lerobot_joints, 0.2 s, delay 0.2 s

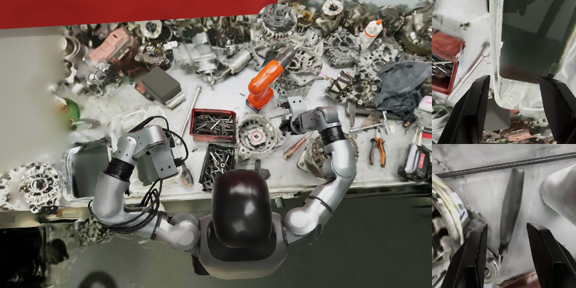R joints -85 -59 56 36 104 75 -9, 343 -189 32, 25 19 -95, 11 -98 -16, 33. L joints -129 91 -99 -4 -14 -46 -92, 247 210 157, 16 5 -99, -30 95 0, 44. Camera 1 59 958, 30 -1 -95, -3 -100 0
{"right_j1.pos": -84.9, "right_j2.pos": -58.8, "right_j3.pos": 56.3, "right_j4.pos": 35.8, "right_j5.pos": 104.3, "right_j6.pos": 75.2, "right_j7.pos": -9.3, "right_grip.pos": 40, "left_j1.pos": -128.7, "left_j2.pos": 91.0, "left_j3.pos": -98.6, "left_j4.pos": -4.3, "left_j5.pos": -13.7, "left_j6.pos": -46.0, "left_j7.pos": -91.6, "left_grip.pos": 53}

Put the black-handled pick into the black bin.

{"right_j1.pos": -83.4, "right_j2.pos": -55.0, "right_j3.pos": 56.3, "right_j4.pos": 39.4, "right_j5.pos": 98.1, "right_j6.pos": 73.0, "right_j7.pos": -5.0, "right_grip.pos": 40, "left_j1.pos": -128.7, "left_j2.pos": 91.0, "left_j3.pos": -98.6, "left_j4.pos": -4.3, "left_j5.pos": -13.8, "left_j6.pos": -46.0, "left_j7.pos": -91.6, "left_grip.pos": 55}
